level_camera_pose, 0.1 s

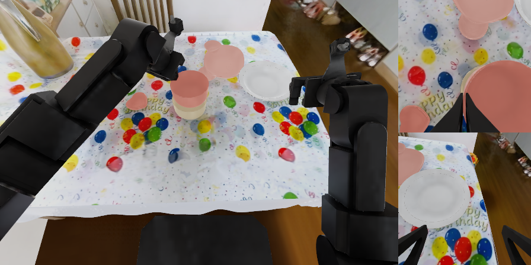R 300 344 347, 11 57 82, 99 -14 -3, 99. L -70 356 395, 27 89 37, 85 -5 -52, 3. Base. Camera 473, 0 86 50, 100 0 0
R575586337511557582599486497099 L482589349527589537585495448003 B500500500

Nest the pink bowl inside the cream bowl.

L482589349527589537585496448000
